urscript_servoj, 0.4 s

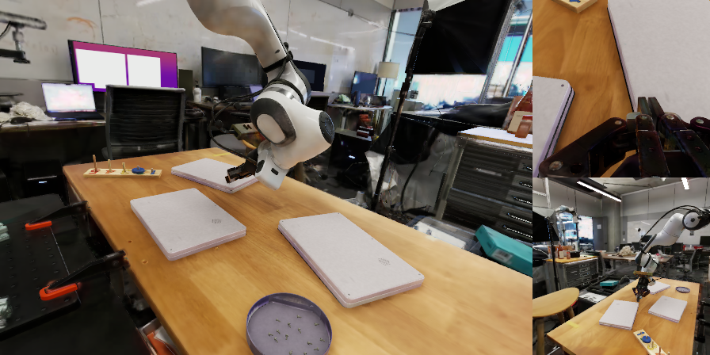R joints -5 46 -9 -101 61 106 32, 574 57 47, -9 81 -58, 100 10 -2, 2. Camera 107 -541 333, 67 66 -34, 72 -69 8
servoj([-0.0816, 0.8059, -0.1639, -1.7628, 1.0692, 1.8475, 0.5561])
rq_move(249)

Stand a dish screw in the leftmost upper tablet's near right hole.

servoj([-0.1146, 0.8387, -0.1472, -1.7355, 1.0912, 1.8213, 0.5258])
rq_move(255)
